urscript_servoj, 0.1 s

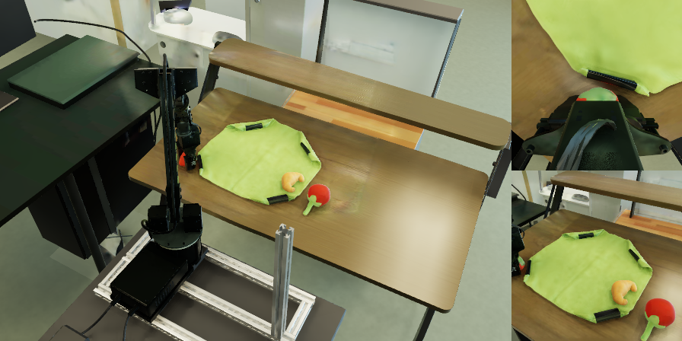R joints 35 28 23 -2 38 69, 262 179 13, 0 1 -100, -54 -84 -1, 41. Camera -438 -429 858, 62 36 -70, 50 -86 0
servoj([0.6163, 0.4899, 0.4009, -0.0282, 0.6623, 1.2106])
rq_move(69)

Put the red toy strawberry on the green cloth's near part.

servoj([0.6061, 0.4468, 0.4012, -0.0264, 0.7063, 1.1885])
rq_move(255)
